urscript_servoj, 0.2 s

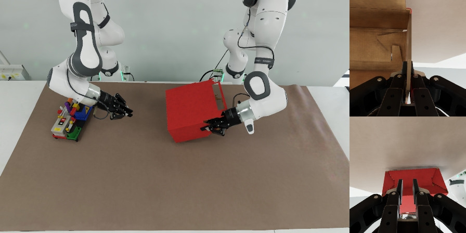R joints 7 -4 -4 -134 55 116 61, 472 -216 132, -5 73 -68, -100 -1 6, 20. L joints -11 10 -5 -121 -71 122 -62, 558 116 137, 5 -83 -55, 100 8 -3, 4. Camera 1059 -56 891, -60 5 -80, 3 100 4
servoj([0.1164, -0.0638, -0.0717, -2.3415, 0.9586, 2.0291, 1.0733]) # right
rq_move(197) # right
servoj([-0.1966, 0.1714, -0.0948, -2.1064, -1.2328, 2.1331, -1.0842]) # left
rq_move(244) # left

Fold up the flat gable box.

servoj([0.0926, -0.1276, -0.0796, -2.3671, 0.8469, 2.0571, 1.1446]) # right
rq_move(177) # right
servoj([-0.2330, 0.0899, -0.1013, -2.1002, -1.0921, 2.1902, -1.2480]) # left
rq_move(255) # left
